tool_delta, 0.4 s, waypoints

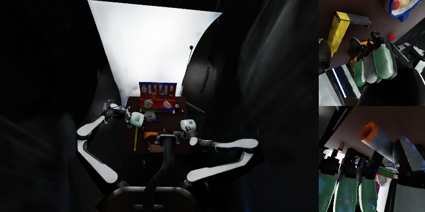R 165 1069 455, -67 74 3, -4 1 -100, 20, tips 47 94 66, 47 49 71, 21 76 6, 35 74 -11, 48 72 -25. L -151 1103 505, -1 88 -48, 100 0 -2, 34, tips 30 -100 74, 31 -39 76, 20 -73 13, 36 -71 1, 49 -73 -16. Camera 1123, 1 84 54, 100 -1 0

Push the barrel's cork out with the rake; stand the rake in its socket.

R500500500499499500480t500500500 L505501509500500500489t500502500i500499500
